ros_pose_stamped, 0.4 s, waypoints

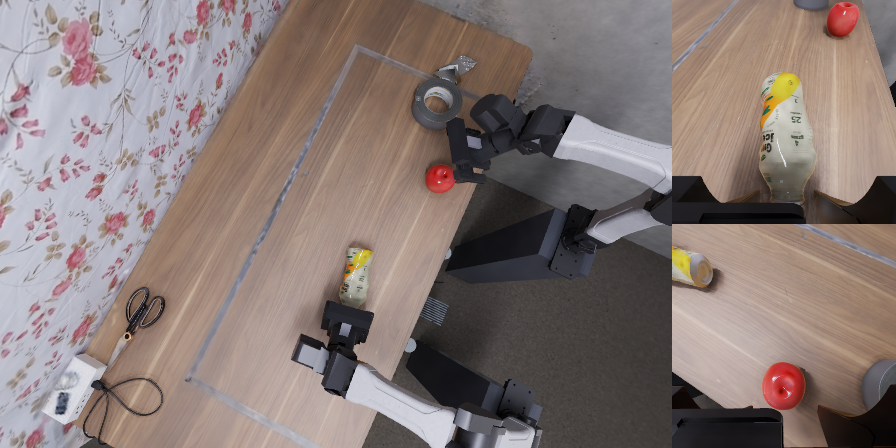R 377 -261 122, 45 27 -85, 50 -87 -1, 74. L 471 174 31, 12 -76 -64, -98 -18 2, 61. Camera 519 143 987, 8 -16 -98, -91 -43 0
right_pose: {position: {x: 0.3766, y: -0.2610, z: 0.1217}, orientation: {x: -0.929, y: -0.248, z: -0.264, w: 0.076}}
right_gripper: {position: 0.0740}
left_pose: {position: {x: 0.4708, y: 0.1738, z: 0.0313}, orientation: {x: 0.699, y: -0.577, z: 0.318, w: 0.278}}
left_gripper: {position: 0.0608}

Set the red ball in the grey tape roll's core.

right_pose: {position: {x: 0.3764, y: -0.2616, z: 0.1213}, orientation: {x: -0.929, y: -0.247, z: -0.263, w: 0.074}}
left_pose: {position: {x: 0.4633, y: 0.1957, z: 0.0832}, orientation: {x: 0.700, y: -0.577, z: 0.316, w: 0.277}}
